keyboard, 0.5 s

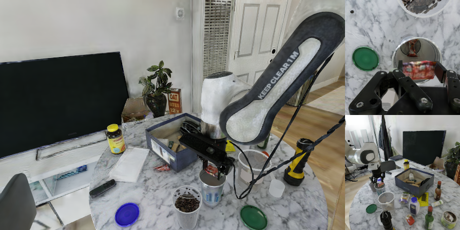R 119 449 429, 1 100 0, -67 1 74, 59. Camera 591, -2 45 89, 100 5 0

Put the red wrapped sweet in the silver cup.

> d3 f9 s1 z13
